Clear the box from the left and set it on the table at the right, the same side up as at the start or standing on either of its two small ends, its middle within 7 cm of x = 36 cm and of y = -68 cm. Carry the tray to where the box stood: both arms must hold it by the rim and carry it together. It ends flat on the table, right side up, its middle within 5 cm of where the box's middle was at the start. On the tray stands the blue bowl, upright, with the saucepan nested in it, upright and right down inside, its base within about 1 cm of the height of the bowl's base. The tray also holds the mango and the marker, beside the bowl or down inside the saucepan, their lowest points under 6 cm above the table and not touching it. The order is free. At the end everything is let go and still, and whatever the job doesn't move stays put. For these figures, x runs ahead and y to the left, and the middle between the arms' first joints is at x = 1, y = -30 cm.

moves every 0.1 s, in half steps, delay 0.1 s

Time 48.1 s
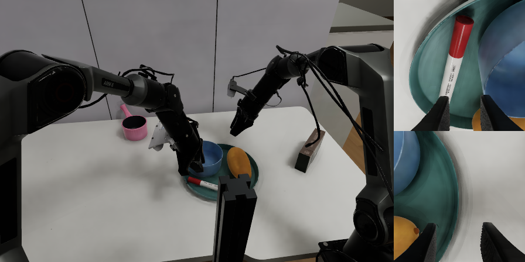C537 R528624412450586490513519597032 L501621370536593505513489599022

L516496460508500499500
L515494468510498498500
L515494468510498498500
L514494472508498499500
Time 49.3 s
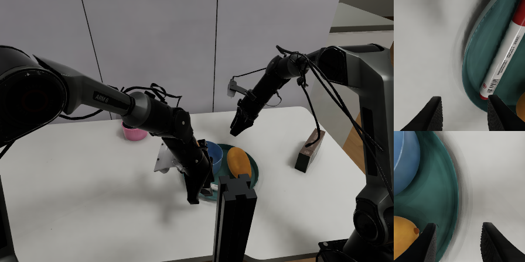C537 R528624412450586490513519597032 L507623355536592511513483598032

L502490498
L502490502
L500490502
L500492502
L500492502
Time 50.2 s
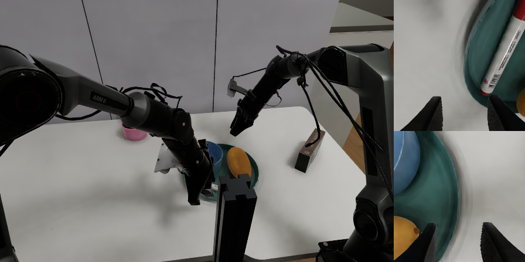C537 R528624412450586490513519597032 L507622354537592512513482597032

hold
R488520498 L510520503502500500500
R476540496 L517542507
R468556495 L523560510
R461566492500502500500 L523568510
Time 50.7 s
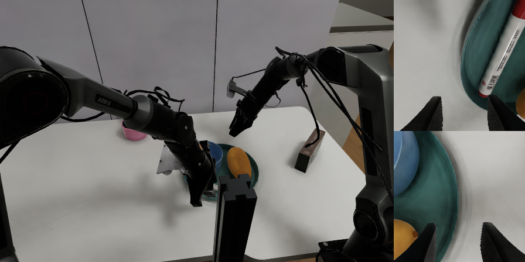C537 R527625412449586490513519597032 L508625355537592514513480597032

R463564490 L523558508
R469556491 L525548510
R477546490 L521536509
R481538491 L519528509
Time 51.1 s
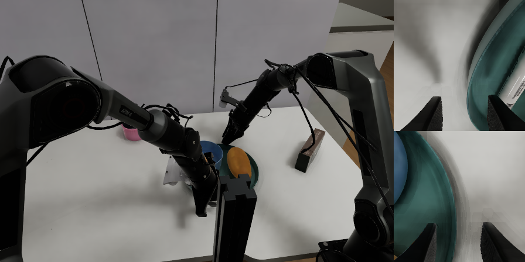C537 R521634412449585491514518597032 L511634356536592513513481597032

R487528492 L513518506
R491522493 L509510505
R495516493 L506506503
R497516493 L506504503
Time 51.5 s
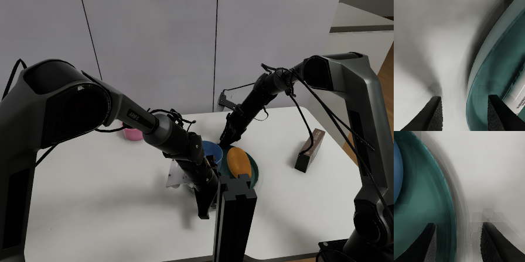C537 R520636411449585492514518597032 L512637356536592514513481597032

R497514493 L506504503
R497514493 L506504503
R497512493500498500468 L504504503500502500468
R497508493500498500468 L502502502500502500468
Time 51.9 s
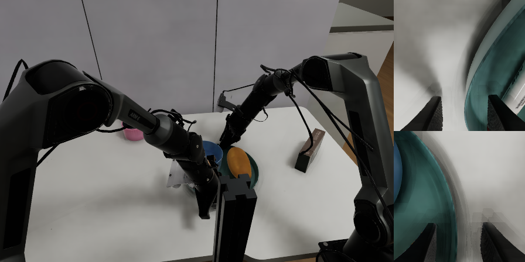C537 R520637411449585491514518597024 L513637356536592514513481597024

R498504498500500500484 L502502500500500500484
L498504498498500500495
L499504496498500500495
L498504498498500500495
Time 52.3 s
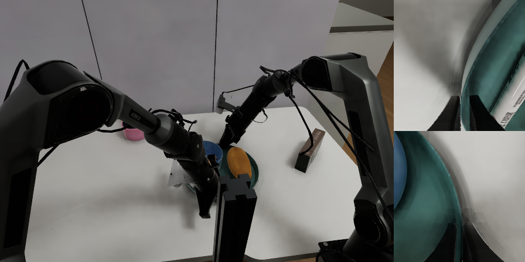C537 R519637410449585490513519597004 L513637357537592514514479597006

R500494500 L498494498
R500484500 L499486496
R500472500 L498472498
R500458500 L498458500
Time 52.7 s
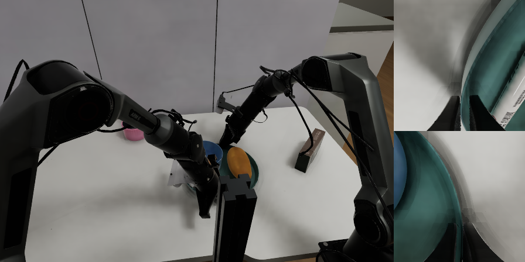C537 R519637410449585490513519597004 L513637357537592514515480597006

R502448502 L498450500
R501442504 L500446502
R501454506 L501458504
R501466508 L501470504
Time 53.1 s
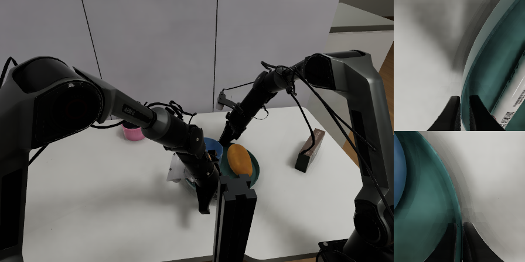C537 R519633409449585490514520597004 L513632356536592513515481597006

R501472508 L501480506
R501474508 L501482506
R501474508 L501482506
R501474508 L501482506
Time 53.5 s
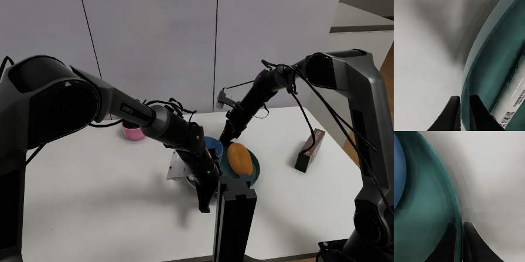C537 R519632409449585489514520597004 L513631356536592512515481597006

R501480508 L501486506
R499486506 L499490504
R499492504 L500494502
R499496504
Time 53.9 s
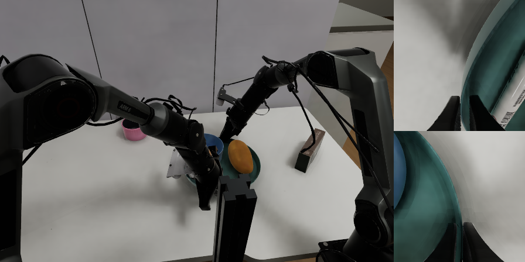C537 R520630410449586490514519597004 L513629357537592513515480597006

R499498504
R499498504
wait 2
R490500500 L486502498
R480500499500504500497 L472502498500502500495
R464500497500508502497 L448506494500506502495
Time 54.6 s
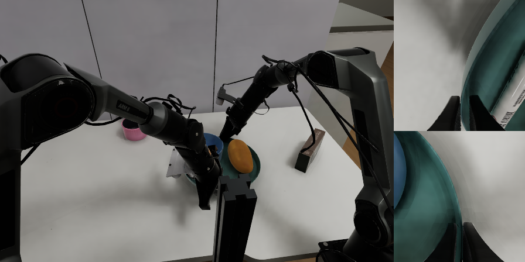C537 R519629410449586490514520597004 L512628356537592514515480597006

R452500495502510502497 L430508493500510502495
R444500495502512500497 L416510495500512502495
R440502495502514500497 L410510494500514502495
R438502493500516500497 L408510492498514502495
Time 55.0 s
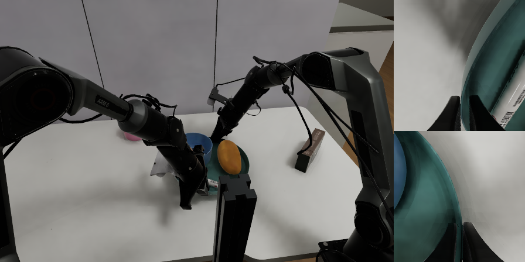C537 R511629408449585493519520596004 L502628356537592512520480596006

R439502491500516500497 L406510492498514502495
R437504490500514500497 L406510492498514502495
R437504488500514500497 L406510492498514502495
R435506486500514500497 L406512490498512502495
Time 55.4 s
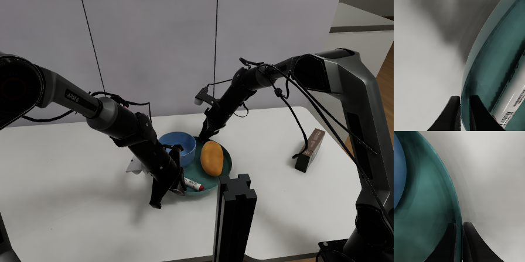C537 R501628408448585498527518595004 L487628356538592510528479594006

R436510484498514500497 L407512488496512501495
R436510482496514499497 L407512486496512501495
R436510482496514499497 L407512486496512501495
R436510482498512500497 L407512486493512503495
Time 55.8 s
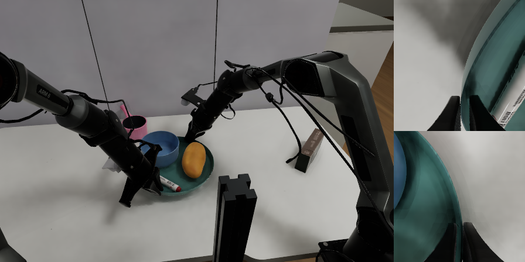C537 R491628406448585503534518592004 L473628356538592507536478591006

R436510482498514500497 L407512486493512503495
R434508482498514500497 L407512486495512503495
R432508480498514500497 L407512486496512501495
R432508480498514500497 L407512486494512501495
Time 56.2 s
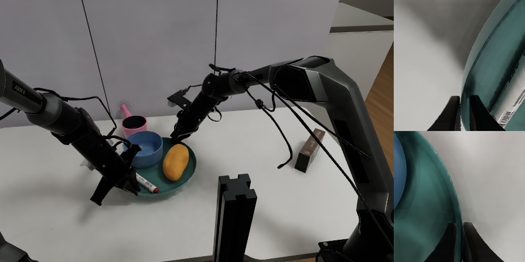C537 R480628404448585507542518589004 L458628355539592504543479588006

R434508480498514500497 L407512484494512501495
R434508482498514500497 L407512486495512503495
R434508484498514500497 L406512490495514503495
R436508484498514500497 L406512492496514501495
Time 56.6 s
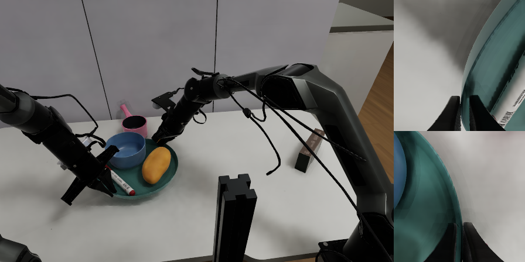C537 R469628402448585510548519586004 L444627354539592501549479585006

R436508482498516498497 L406514492496514501495
R436510482498516498497 L408514490496514501495
R440508481496514497497 L415514489494514501495
R460510484496510497497 L441514489494510501495
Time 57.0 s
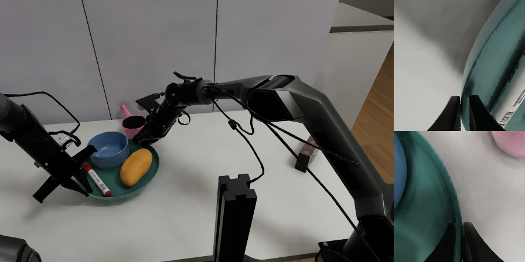C537 R458628400448584515554519582004 L429627354538592498555479581006

R470520485496510497497 L453522489494508501495
R474528488498508498497 L457530489494508501495
R474530488498508498497 L459534490494508501495
R481534489 L469536489496504501495
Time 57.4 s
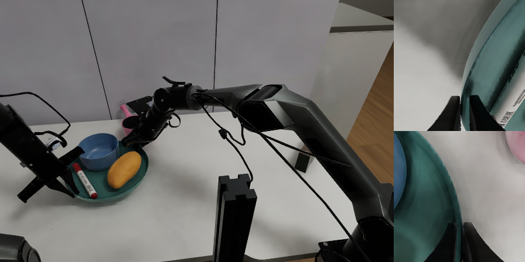C537 R452630398449585517558519579004 L421629354538592496559479578006

R489532492 L481536491
R495530495 L489536492
R494528499 L491534493
R496524499 L491530495
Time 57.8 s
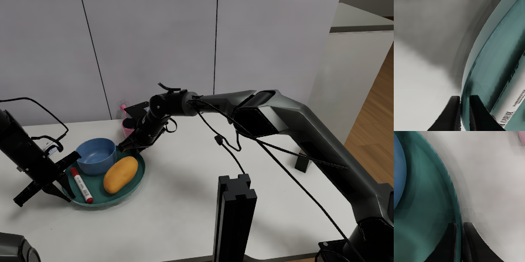C537 R450633397450585517560520578004 L418632354538592494560480577006

R496524499 L493530493
R498526500 L495532493
R498526500 L495532493
R498522498 L497526491
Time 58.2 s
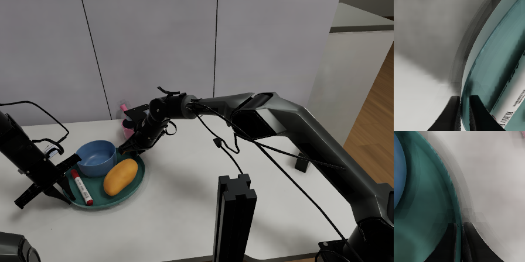C537 R450636397450585517560520578004 L418634354538592494561480577006

R500516498 L497522491
R500512498 L498518490
R500512498 L498518490
R500512498500500498523 L498518490496500501521
